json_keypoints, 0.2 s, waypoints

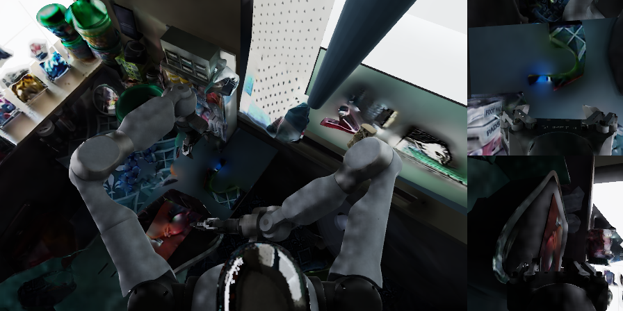R 238 183 162, 8 92 -39, 3 39 92, 36. L 540 180 144, -11 -13 -99, -77 63 0, 92. Camera -3 34 1269, 42 1 -91, 0 -100 -1
{"right": {"points": [228.0, 72.7, 208.4, 237.4, 171.8, 135.7, 239.1, 193.7, 187.6]}, "left": {"points": [553.5, 195.6, 262.0, 497.1, 215.3, 143.8, 583.9, 144.3, 143.7]}}

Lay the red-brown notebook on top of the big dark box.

{"right": {"points": [226.2, 58.1, 212.7, 235.2, 156.4, 138.3, 237.0, 179.7, 193.1]}, "left": {"points": [553.5, 195.5, 262.2, 497.4, 214.9, 144.0, 583.7, 144.4, 143.9]}}
